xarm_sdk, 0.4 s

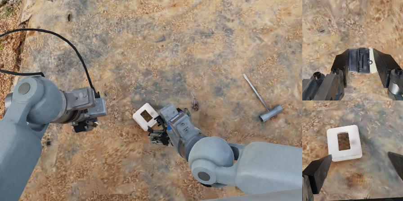R 315 -17 55, 49 28 -83, 48 -88 -1, 81. L 331 162 92, 2 -25 -97, -100 -7 0, 34. Camera 114 36 1188, 22 -3 -98, -12 -99 0
right.set_servo_cartesian([314.8, -17.1, 54.7, -179.4, -34.3, 28.4])
right.set_gripper_position(680)
left.set_servo_cartesian([330.7, 162.1, 91.6, -179.8, -14.8, -86.0])
left.set_gripper_position(284)

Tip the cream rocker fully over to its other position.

right.set_servo_cartesian([300.1, -62.2, 80.0, -176.8, -31.9, 9.7])
right.set_gripper_position(691)
left.set_servo_cartesian([330.2, 147.0, 91.6, -179.8, -14.7, -86.0])
left.set_gripper_position(0)
